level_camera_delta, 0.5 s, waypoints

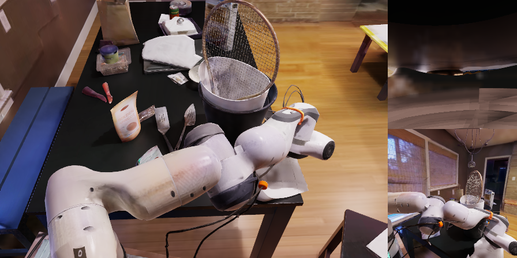R 308 873 907, -41 41 81, -90 -6 -43, 65. Camera 903, 0 71 70, 100 0 0

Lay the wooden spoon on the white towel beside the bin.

R505520506500502499459
